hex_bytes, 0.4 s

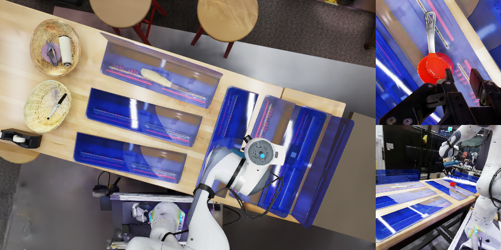R 275 989 -266, 22 95 -23, -54 32 78, 28. Camera 1101, 0 99 -16, 100 0 0

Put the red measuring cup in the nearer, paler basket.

72A71F85D6AD88C8C4AD3
